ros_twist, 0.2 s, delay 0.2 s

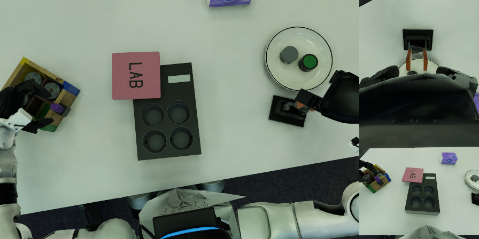R 216 -320 189, 11 -4 -99, 37 93 1, 58, tips -32 51 130, -33 118 124, -56 44 53. L 316 280 113, -3 -64 -77, 100 -3 -1, 48, tips 27 55 123, 31 115 125, 53 41 49. Camera 154 -9 780, 12 -2 -99, -16 -99 0

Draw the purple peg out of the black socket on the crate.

right_twist: {linear: {x: 0.000, y: -0.001, z: 0.002}, angular: {x: 0.00, y: 0.00, z: 0.00}}
right_gripper: {position: 0.064}
right_thumb: {thumb_x: 0.000, thumb_y: 0.000, thumb_z: 0.000}
right_index: {index_x: 0.000, index_y: 0.000, index_z: 0.000}
right_middle: {middle_x: 0.000, middle_y: 0.000, middle_z: 0.000}
left_twist: {linear: {x: 0.000, y: -0.021, z: -0.024}, angular: {x: 0.00, y: 0.00, z: 0.00}}
left_gripper: {position: 0.046}
left_thumb: {thumb_x: 0.000, thumb_y: 0.000, thumb_z: 0.000}
left_index: {index_x: 0.000, index_y: 0.000, index_z: 0.000}
left_middle: {middle_x: 0.000, middle_y: 0.000, middle_z: 0.000}
